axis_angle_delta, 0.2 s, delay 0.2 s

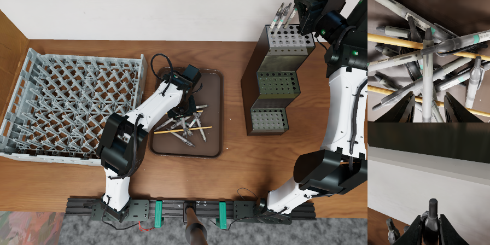R 538 -281 440, 89 42 -18, 42 -91 -3, 14. L 348 34 84, 2 -6 -100, 22 -97 7, 25. Camera 24 19 906, 34 1 -94, 2 -100 -1

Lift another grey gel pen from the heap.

right position: -0.3 0.0 0.5; rotation: -0.24 -0.96 0.15 0.8; gripper: 0.0
left position: 0.1 -0.2 -0.5; rotation: 0.97 -0.24 0.01 1.6; gripper: 2.4
